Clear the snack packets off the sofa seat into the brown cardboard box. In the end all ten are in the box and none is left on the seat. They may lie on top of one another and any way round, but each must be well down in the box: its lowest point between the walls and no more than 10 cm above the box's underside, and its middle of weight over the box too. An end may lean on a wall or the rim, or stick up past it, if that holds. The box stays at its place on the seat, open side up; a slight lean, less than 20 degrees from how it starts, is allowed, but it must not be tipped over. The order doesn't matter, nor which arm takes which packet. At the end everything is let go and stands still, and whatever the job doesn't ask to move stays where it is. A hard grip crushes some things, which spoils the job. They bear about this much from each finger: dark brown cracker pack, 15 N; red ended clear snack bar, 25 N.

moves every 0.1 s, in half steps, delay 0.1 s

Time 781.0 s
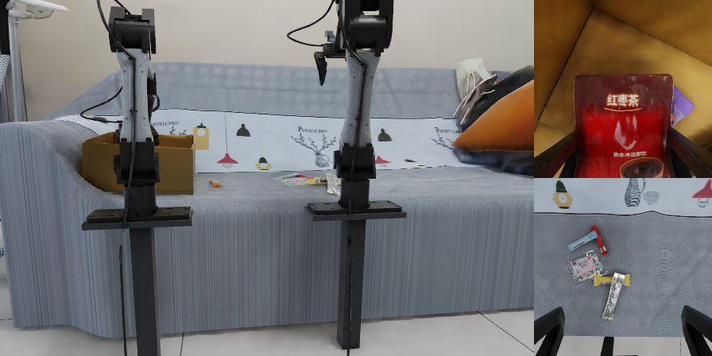C510 R551483527498589546599494515098 L397538543470590532579505561066

L495492519509504499500
L495492517507502498500
L497494512
L499494508
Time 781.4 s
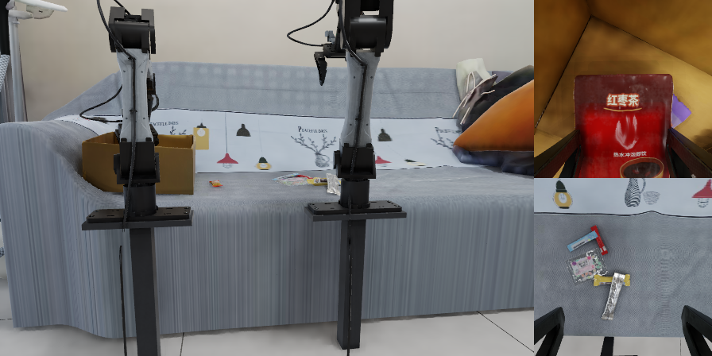C510 R551483527498589546599494515098 L396538545471589535580503560066

L499492508
L500492506
L498492506
L498492506
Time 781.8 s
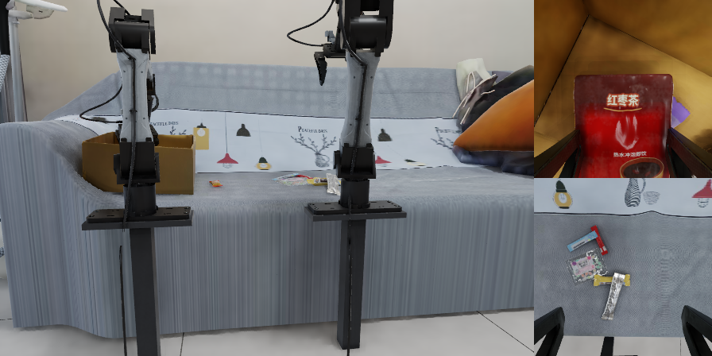C510 R551483527498589546599494515098 L397538545471589535580502560066

L498492506
L498494506
L499496502
hold
hold
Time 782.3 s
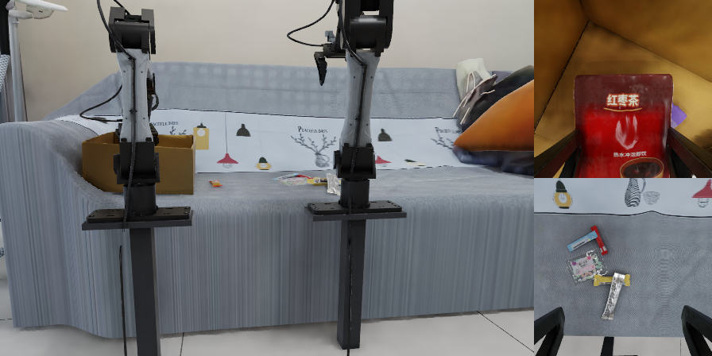C510 R551483527498589546599494515098 L396537546471589536580502560066

hold
L500500500500500500524
L500500500500500500524
L500500500500500500515
hold
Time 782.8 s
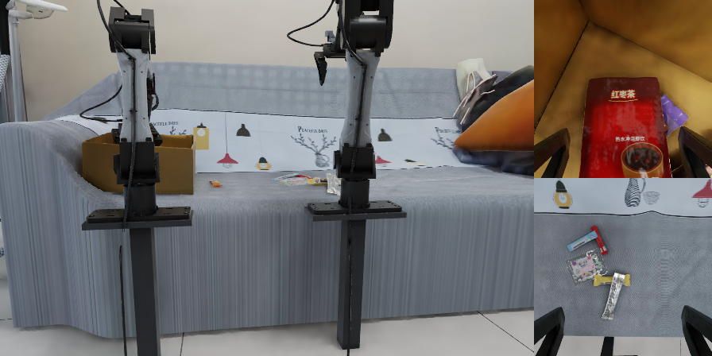C510 R551483527498589546599494515098 L396537546471589536580502560089

hold
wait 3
L500484500
L503468499
L510442497500506500500
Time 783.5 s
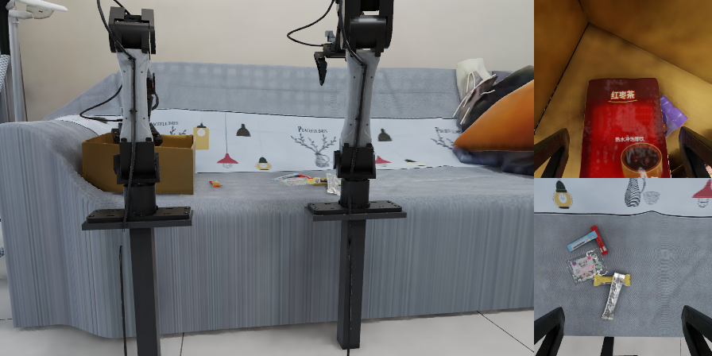C510 R551483527498589546599494515098 L396536546471588537580501560089

L519426490496510499500
L544408487494522498500
L567394483496532500500
L588404478496538500500
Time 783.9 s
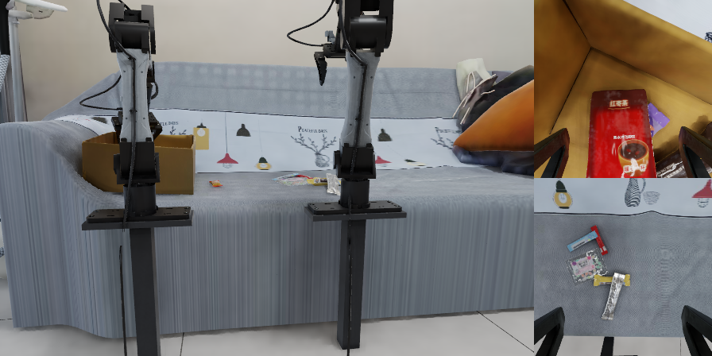C510 R551483527498589546599494515098 L397527549472588538582501557089

L602418475496542500500
L602434475494540498500
L599452477494540500500
L600458479496540499500
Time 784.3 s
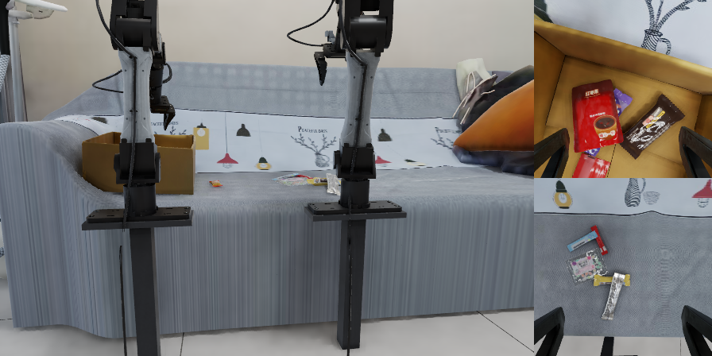C510 R551483527498589546599494515098 L410516549479588543591502541089

L598462480496538499500
L600464481498538499500
L601464484500540500500
L591470482500538500500
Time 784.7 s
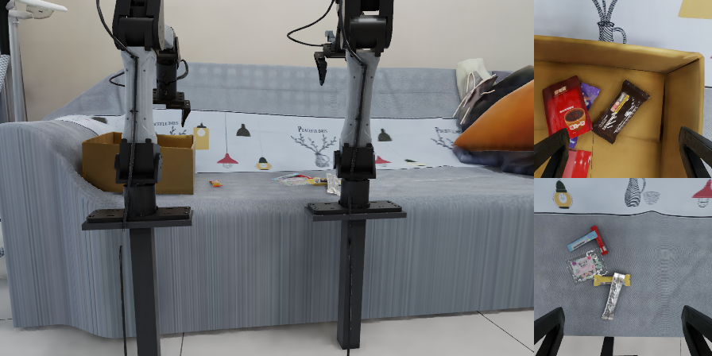C510 R551483527498589546599494515098 L424514550487589544597502523089

L593474483503538499500
L592476484503540499500
L588478485503538499500
L591482486504540500500
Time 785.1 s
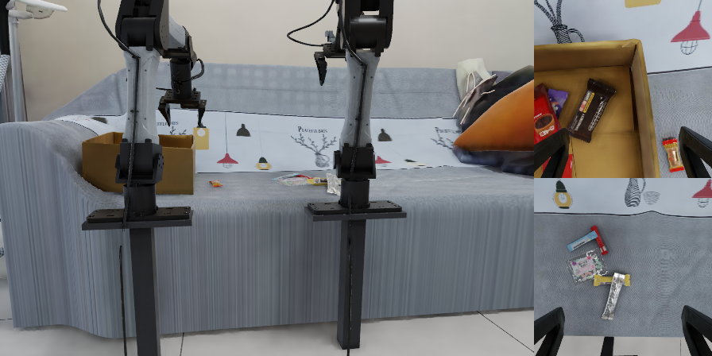C510 R551483527498589546599494515098 L438514550495589544600503505089

L592486489504540500500
L585488490504538500500
L588494494505538498500
L591500499503540497500
